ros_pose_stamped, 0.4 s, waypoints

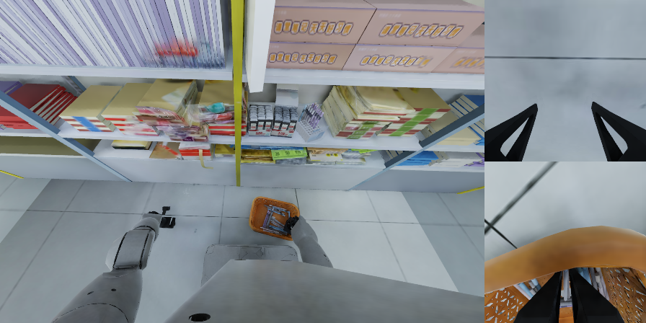R 302 -275 36, 0 0 -100, -82 58 0, 12. L 308 576 49, 0 0 -100, 0 -100 0, 89. Base. Camera 160 61 1153, 53 0 -85, 2 -100 1
right_pose: {position: {x: 0.3023, y: -0.2746, z: 0.0356}, orientation: {x: -0.460, y: 0.888, z: -0.001, w: 0.001}}
right_gripper: {position: 0.0121}
left_pose: {position: {x: 0.3081, y: 0.5759, z: 0.0493}, orientation: {x: -1.000, y: -0.001, z: 0.000, w: 0.000}}
left_gripper: {position: 0.0890}
base: {forward: 0.0000, left: 0.0000, turn_left: 0.000}

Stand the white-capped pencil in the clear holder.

right_pose: {position: {x: 0.3023, y: -0.2758, z: 0.0250}, orientation: {x: -0.460, y: 0.888, z: -0.001, w: 0.001}}
right_gripper: {position: 0.0130}
left_pose: {position: {x: 0.3083, y: 0.5759, z: 0.0494}, orientation: {x: -1.000, y: -0.001, z: 0.000, w: 0.000}}
base: {forward: -0.0002, left: -0.0001, turn_left: 0.000}
